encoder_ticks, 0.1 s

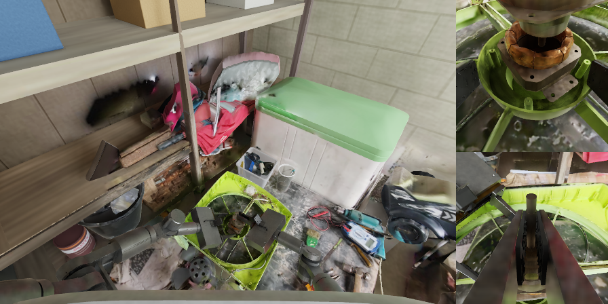R joints 115 -95 -89 -31 96 46 -124, 570 -58 181, 61 75 -26, 78 -63 2, 7. L joints -112 -101 132 -36 -78 20 95, 573 -5 96, 39 -72 -57, -92 -35 -18, 94. Torso joints 200. Base. Camera 58 2 1023, 74 0 -67, 0 -100 1
3358,971,1034,1693,3145,2567,643,7,771,903,3554,1635,1157,2277,3132,94,200,0,0,2048

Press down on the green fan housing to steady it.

3358,971,1034,1693,3145,2567,643,0,771,906,3563,1634,1164,2273,3124,94,200,0,0,2048
